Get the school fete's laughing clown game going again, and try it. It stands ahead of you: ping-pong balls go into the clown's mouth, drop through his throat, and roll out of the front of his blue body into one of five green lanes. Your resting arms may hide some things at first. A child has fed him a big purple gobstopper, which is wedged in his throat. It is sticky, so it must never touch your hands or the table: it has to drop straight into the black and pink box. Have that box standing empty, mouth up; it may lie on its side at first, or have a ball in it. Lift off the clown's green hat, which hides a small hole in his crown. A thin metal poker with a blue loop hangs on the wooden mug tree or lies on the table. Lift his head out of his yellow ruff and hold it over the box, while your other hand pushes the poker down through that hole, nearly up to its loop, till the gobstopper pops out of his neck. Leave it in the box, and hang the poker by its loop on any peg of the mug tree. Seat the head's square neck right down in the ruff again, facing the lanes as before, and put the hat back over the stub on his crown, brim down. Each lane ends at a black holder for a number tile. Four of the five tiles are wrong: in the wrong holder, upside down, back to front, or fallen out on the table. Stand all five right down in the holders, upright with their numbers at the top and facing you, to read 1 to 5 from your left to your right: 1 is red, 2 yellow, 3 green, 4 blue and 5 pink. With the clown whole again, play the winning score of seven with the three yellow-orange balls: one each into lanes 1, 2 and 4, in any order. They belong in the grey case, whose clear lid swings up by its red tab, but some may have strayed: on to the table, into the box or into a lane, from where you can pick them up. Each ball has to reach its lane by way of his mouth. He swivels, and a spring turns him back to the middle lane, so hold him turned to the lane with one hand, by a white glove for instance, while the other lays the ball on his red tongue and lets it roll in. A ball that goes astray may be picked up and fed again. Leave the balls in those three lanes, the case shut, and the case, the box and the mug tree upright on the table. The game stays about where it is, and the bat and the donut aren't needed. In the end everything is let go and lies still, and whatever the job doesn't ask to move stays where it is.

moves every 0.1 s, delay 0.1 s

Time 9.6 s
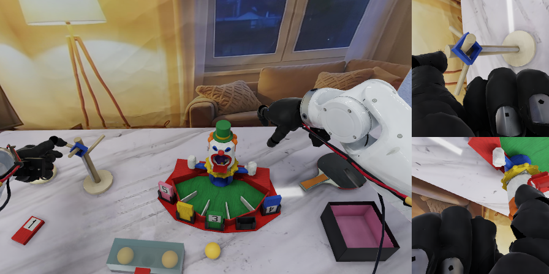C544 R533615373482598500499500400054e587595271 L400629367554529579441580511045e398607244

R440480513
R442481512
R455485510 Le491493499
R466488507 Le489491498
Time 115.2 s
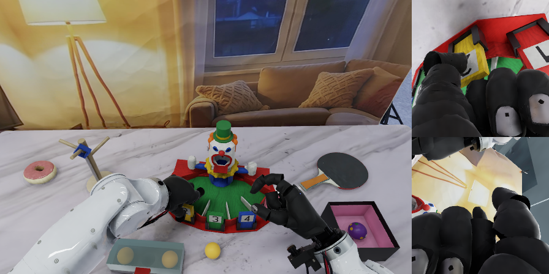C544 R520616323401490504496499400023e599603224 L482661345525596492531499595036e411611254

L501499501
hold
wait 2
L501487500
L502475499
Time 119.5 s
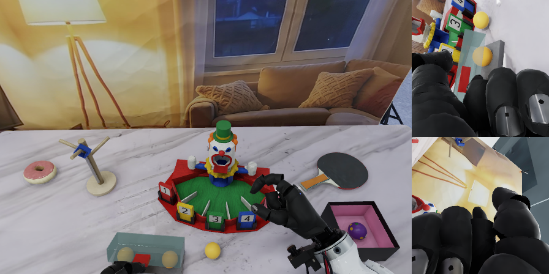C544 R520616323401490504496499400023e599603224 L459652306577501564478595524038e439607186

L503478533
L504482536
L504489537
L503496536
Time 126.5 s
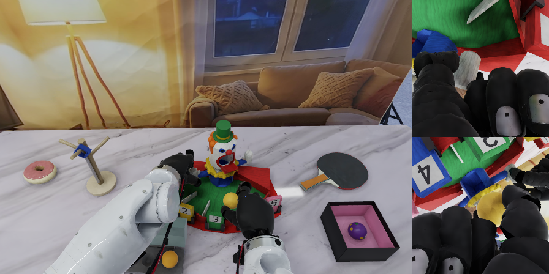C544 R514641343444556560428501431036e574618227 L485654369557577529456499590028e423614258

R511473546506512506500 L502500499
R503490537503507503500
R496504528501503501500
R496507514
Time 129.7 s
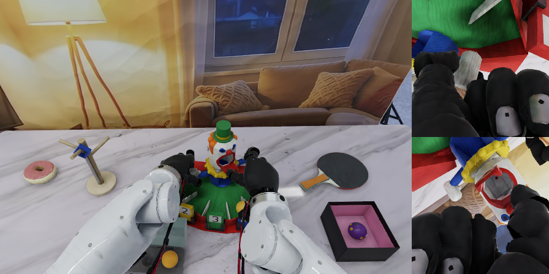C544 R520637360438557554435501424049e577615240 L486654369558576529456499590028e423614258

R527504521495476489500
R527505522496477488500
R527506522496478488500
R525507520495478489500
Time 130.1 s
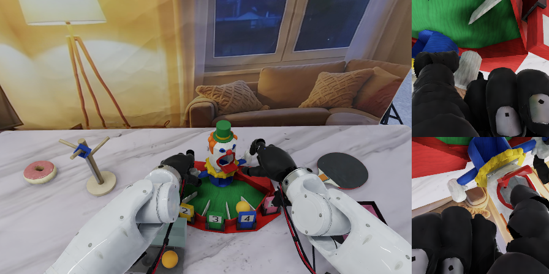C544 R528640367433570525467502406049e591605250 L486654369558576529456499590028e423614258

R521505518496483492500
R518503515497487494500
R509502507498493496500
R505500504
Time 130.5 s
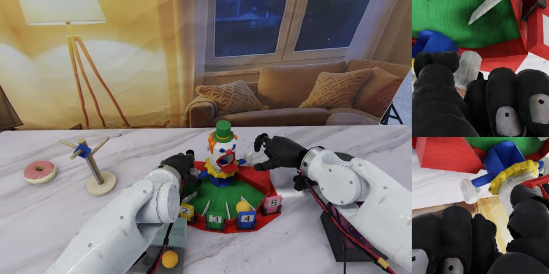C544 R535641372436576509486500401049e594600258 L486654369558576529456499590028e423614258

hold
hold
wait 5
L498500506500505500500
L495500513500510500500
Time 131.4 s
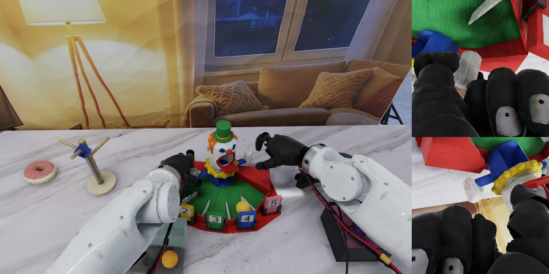C544 R535642372436577509486500401049e594599259 L487654369560576526460500592028e423613260

L489499524500514501500
L488498530500518501500
L488497530501515501500
L490498526501511501500
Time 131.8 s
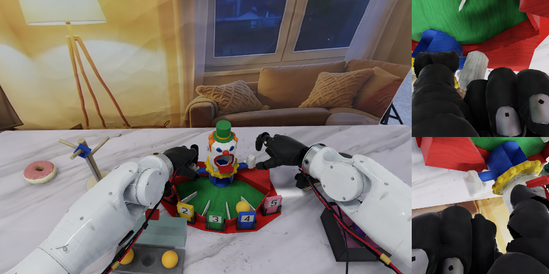C544 R535642372436577509486500401049e594599259 L486655377564576510483501599028e422608267

L494498516501505501500
L495498509
L497499503
L497499502
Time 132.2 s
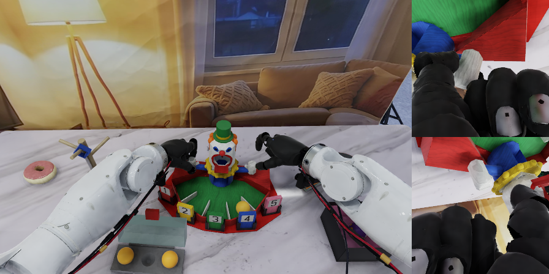C544 R535642372436577509486500401049e594599259 L485654381564576507488500599028e422605272

L497499502
L497499503
L498499502
L498499501
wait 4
R499498504 L500500501500500500524
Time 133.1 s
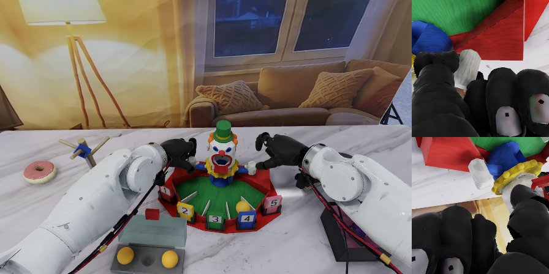C544 R535642372436577509486500401049e594599260 L484654381564577508488500599028e422605272

R499496508 L500500500500500500524
R498496507 L497489500500500500511
R499499502 L494479499
R499501500 L489473486500497499500
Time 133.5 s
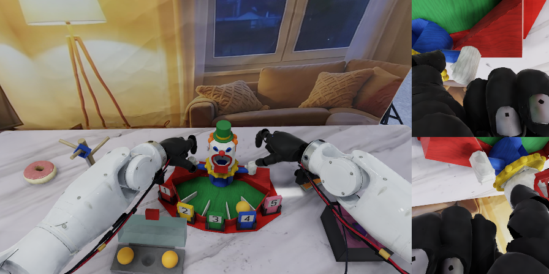C544 R535641374437577509486500401049e593599261 L482648381564577509487500599048e418606269

L486474471500494499500
L488487451500492499500
L491497440501490498500
L493504433500489498500
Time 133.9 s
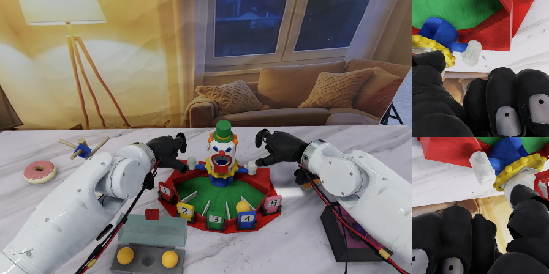C544 R535641374437577509486500401049e593599261 L477642366563575518475498597048e410609257

L493504434500488498500
L493503434499489498500
L492504434499489498500e483497447
L492510436500489498500
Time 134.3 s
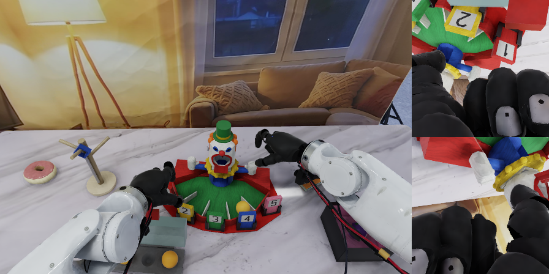C544 R535641374437577509486500401049e593599261 L472642341560574531457498590048e403611234

L494518436499489499500
L495529440498490498500
L496535446498492498500
L496532458497493499500
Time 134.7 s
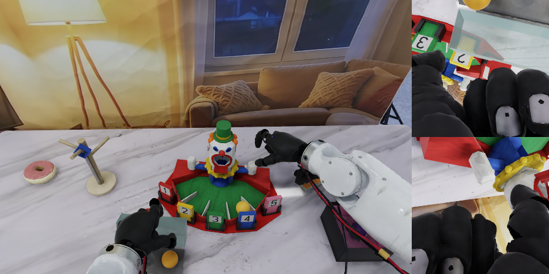C544 R535641374437577509486500401049e593599261 L469652317556572541443498582048e403609213

L497526468498495499500e516497464
L499514483e513499477
L499509492
L499502499
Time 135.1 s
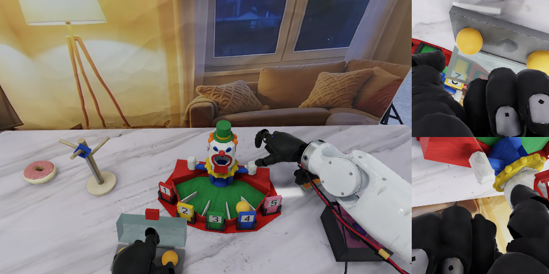C544 R535641374437577509486500401049e593599261 L468656312555572542440499580048e406608204

L500502499
L500502499
L501502499
hold
hold
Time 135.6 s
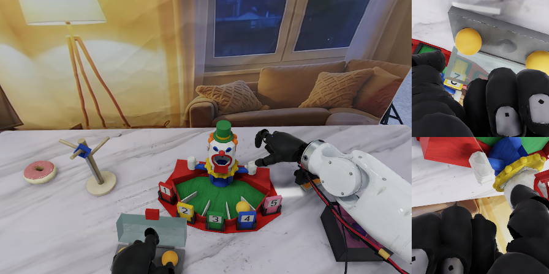C544 R535641374437577509486500401049e592599261 L468657311555572542440499580048e407609204

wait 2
R497509500 L503509502
R494518501 L506518504
R491526500 L507524506
R491528500 L508525507
R493523500 L507521506
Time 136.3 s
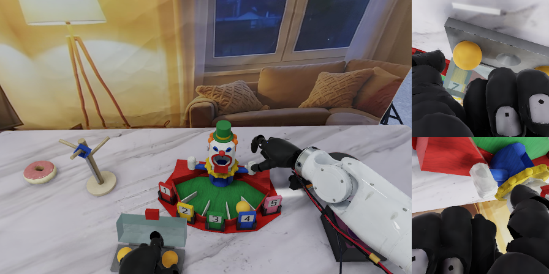C544 R531650375437577509486500401049e589601262 L471666313555572542440499580048e410611206

R495518501 L506517505
R498509501 L503509504
R500502501 L501502502
R501498501
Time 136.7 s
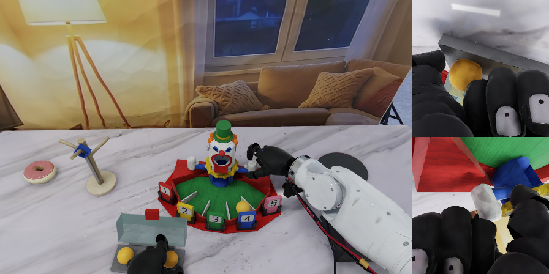C544 R530654374437577508486499401049e586603263 L472670314555572542440499580048e413613207

R501498501
hold
hold
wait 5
R500500500500500500476 L500500500500499500475
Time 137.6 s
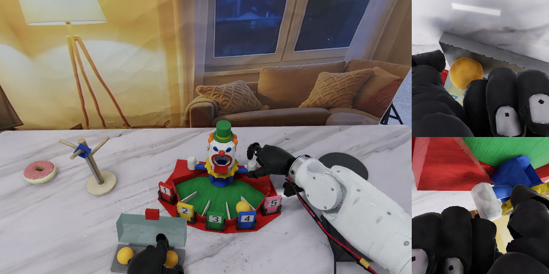C544 R530654375437577509486500401049e586603263 L472670314555572542440499580048e413613207

R500500500500500500476 L500500500500499500475
R500500500500500500492 L500500500500500500492
L500501499500500500494
L500501500500500500494
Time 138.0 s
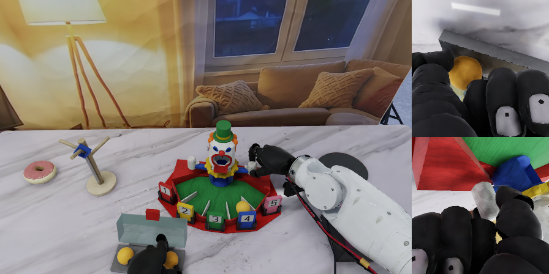C544 R530654375437577509486500401027e587603262 L473670315555572542440499580035e413613207

L500501500500500500494
L499501500500500500504
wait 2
R498500494500505500500 L499491499
R496500487500511500500 L498482498
R490503476500515501500 L496466499
R486504470500518501500 L493457499
R484504472499515501500 L506456523504500496500
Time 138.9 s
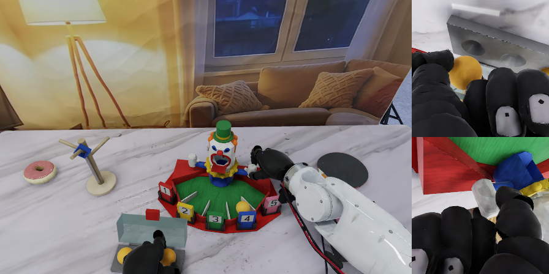C544 R529653369441577524463501407027e587606255 L471659314555572542440500580035e412613208

R483503476499511501500 L520462545506500492500e520517525
R488502487500506501500 L527463558507500491500e531522534
R492502493 L525464559507500492500
R497502497 L525464558507500492500
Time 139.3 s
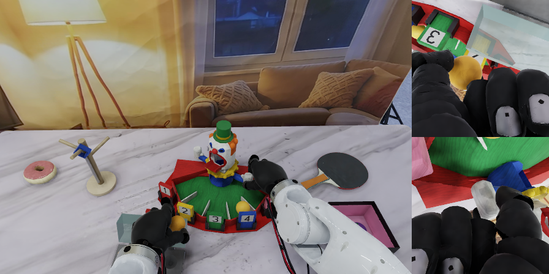C544 R526654364443577530454501411027e586610249 L480645333563563546440501580035e418617219

R498502498 L525464558507499492500
R498502498 L525468556507500493500
R498502498 L525472553506500493500
R498501498 L520489541503499496500
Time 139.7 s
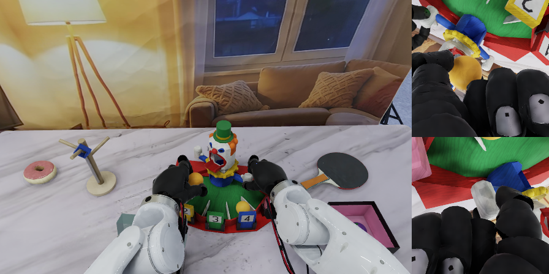C544 R526654364443576530454501411027e586610249 L491633356569551551440500580035e430621236

L518502529
L510506514
L504501505
hold
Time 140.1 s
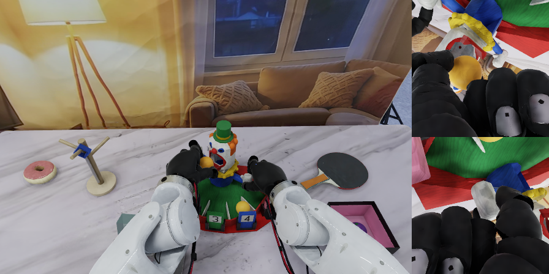C544 R525654363443576530454500411027e586610248 L495635362569551552440501580035e435621242

hold
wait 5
L504503506
L507507512
L508507514
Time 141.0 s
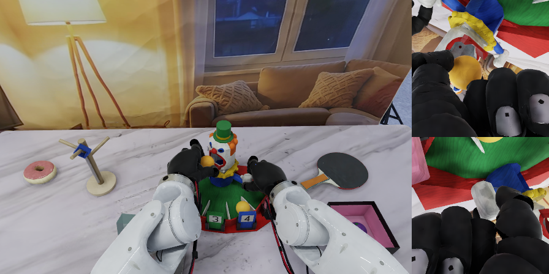C544 R525654363443576530454500411027e586610248 L496636364569550552440500580035e437621244

L507507513
L503503508
L500501503
hold
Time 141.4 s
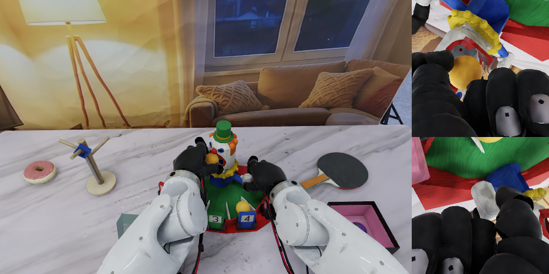C544 R525654363443576530454500411027e586610248 L498637367569550552440500580035e439620247

hold
hold
L500500500500500500520
L500500500500500500520
L500500500500500500510
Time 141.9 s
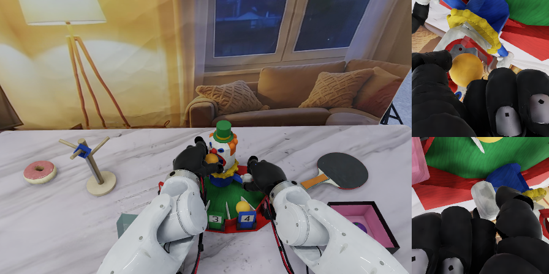C544 R525654363443576530454500411027e586610248 L498637367569550552440500580047e439620247

hold
hold
hold
hold
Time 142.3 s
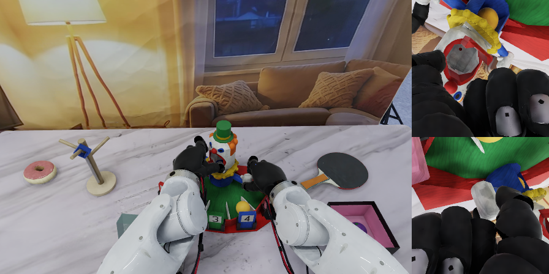C544 R525654363443576530454500411027e586610248 L498637367569550552440500580048e439620247

hold
hold
L493494492
L487488484
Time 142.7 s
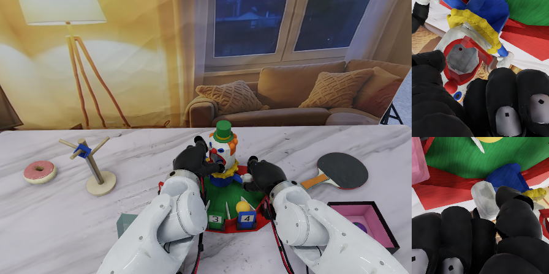C544 R525654363443576530454500411027e586610248 L498636367569550552440501580048e437620244

L474494472
L465502464500500499500
L457515459499501499500
L454522458499501498500
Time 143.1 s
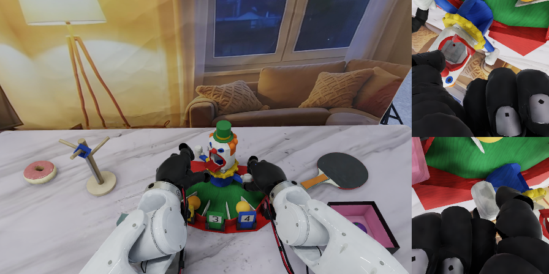C544 R525654363443576530454500411027e586610248 L485635354571549551441501581048e427620232

L452526457
L452526457499500499500
L453526457
L452526457499501499500
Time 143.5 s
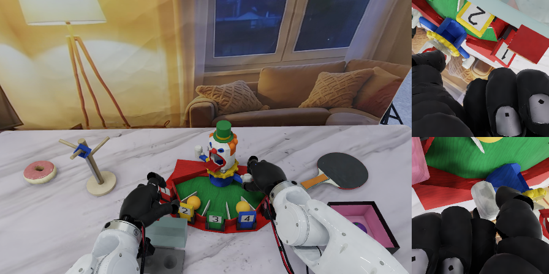C544 R525654363443576530454500411027e586610248 L467645338572546551441503581048e415615214

L453526457
L451526457499500500500
L454526458499501499500
L455527459
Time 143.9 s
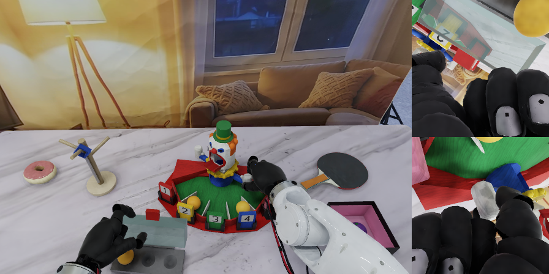C544 R525654363443576530454500411027e586610248 L449653322575543550443504582048e406606200

L463522467498500500500
L473517475
L486509487
L495504494
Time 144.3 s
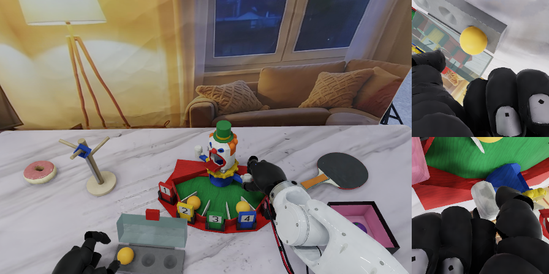C544 R525654363443576530454500411027e586610248 L437660312575544549443505582048e401599194

hold
hold
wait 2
L506506503
L511513507500501500500
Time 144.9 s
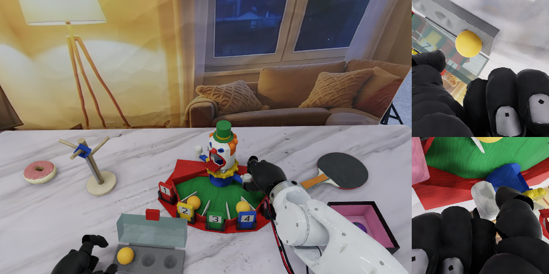C544 R525654363443576530454500411027e586610248 L438661312575544549443505582048e402600194

L516519510
L517520511
L515517509
L512514507
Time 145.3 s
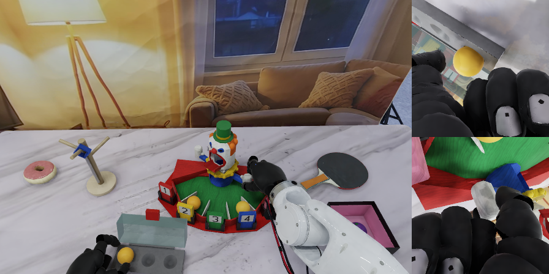C544 R525654363443576530454500411027e586610248 L444668316575544548444505583048e405605198

L507508504
L503503502
hold
hold
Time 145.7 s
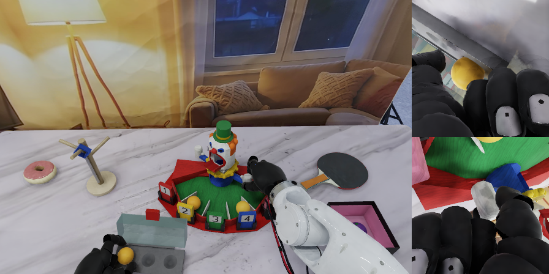C544 R525654363443576530454500411027e586610248 L445670317575544548444505583048e407607200

hold
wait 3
R496500496500505500500 L500500500500501500475
R491500491500510500500 L500500500500501500475
R481501485500514501500 L500500499500500500492
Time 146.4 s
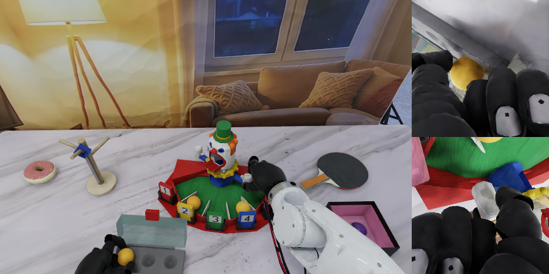C544 R525654362446577534447501415027e583612247 L445670317576544548444505583034e407607200

R476501483500517501500 L500500499500500500495
R475500485499514501500 L499491499500500500495
R477500488499511501500 L499482499500500500495
R487500494500506501500 L494467499500501500505
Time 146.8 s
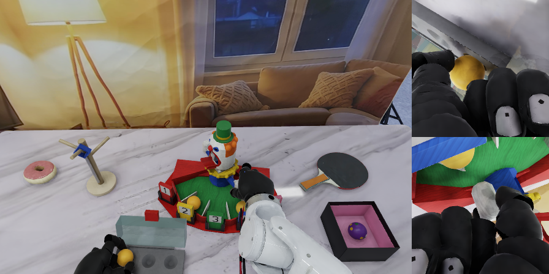C544 R517654357455577545429501429027e574617244 L445667317576544548444506583034e405605199

R493500497 L491458497
L501448509
Re494503494 L515444520501503501500
Re493504493 L523440530502504501500
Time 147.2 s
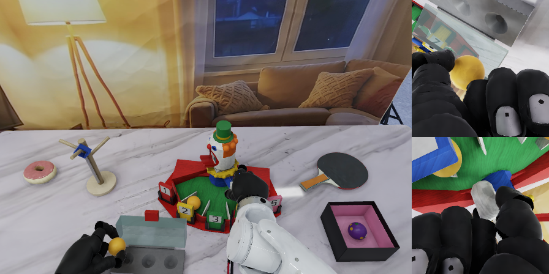C544 R516654356456577546429501430027e570618243 L446649319576546546446507584034e401602198

L525441534503504501500
L533454542503505501500
L538468548503506501500
L541482553503506502500
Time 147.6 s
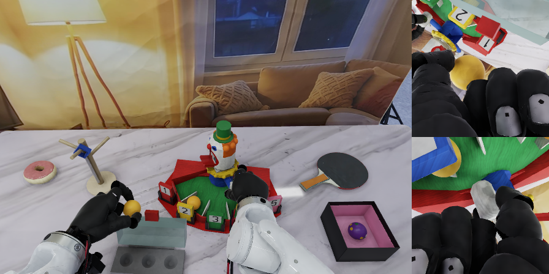C544 R515654356455577546429500430027e569619242 L458632335578547541451505587034e402607212

L542491555502506502500
Re492503494 L544495555502507501500
Re492503493 L543494556502506502500
L541497551501505502500
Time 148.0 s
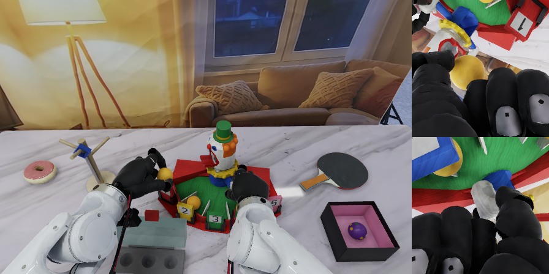C544 R515654356455577546429500430027e568619241 L475632356579549535458502591034e410615236

L540498546501505501500
L533504531501503501500
L526509519
L515507507
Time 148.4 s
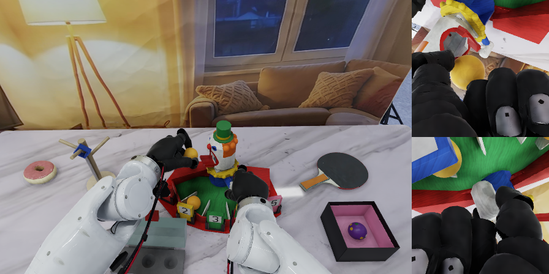C544 R516654356455577546429500430027e567619241 L488634369580550533462500593034e419616251

Re495502496 L505502502
Re495502496
hold
hold
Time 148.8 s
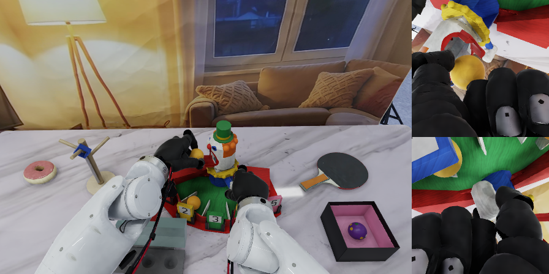C544 R516654356455577546429500430027e566620240 L489634370580550532462501593034e422616252

hold
hold
hold
hold
L506503505
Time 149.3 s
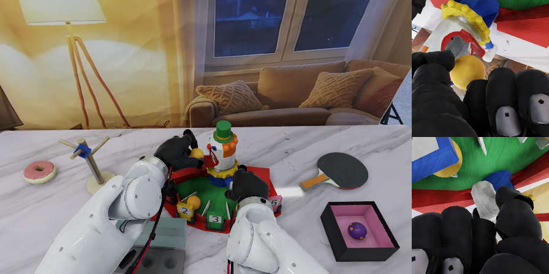C544 R516654356455577546429500430027e566620240 L489634370580550532462500593034e422616253

L512506509
L516507509
L515506508
L509504505
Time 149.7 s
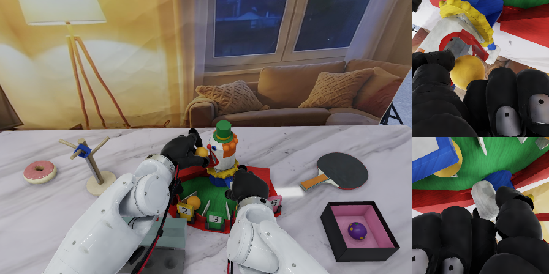C544 R516654356455577546429500430027e566620240 L494637373580550533462500593034e425616256

L504501501
hold
hold
hold
L501500499500500500521
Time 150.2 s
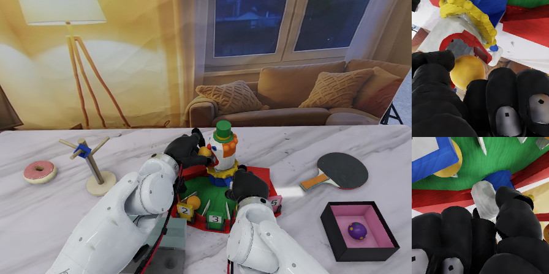C544 R516654356455577546429500430027e566620240 L494637374580550533462500593034e427615257

L501500499500500500521
L501500500500500500510
hold
hold
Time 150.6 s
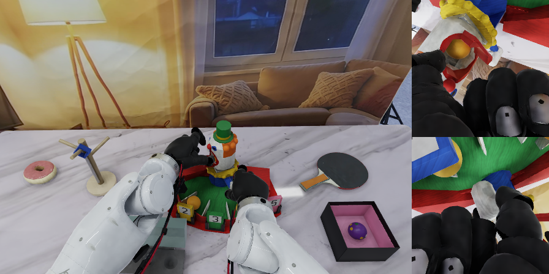C544 R516654356455577546429500430027e566620240 L495637374580550533462500593048e427615257

hold
hold
hold
hold
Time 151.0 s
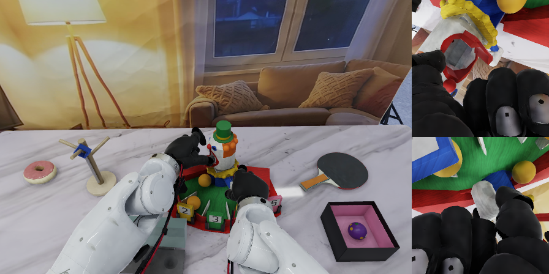C544 R516654356455577546429500430027e566620240 L495637374580550533462500593048e426615256

L489493495
L478487490
L461493478494507502500
L452503467488514505500
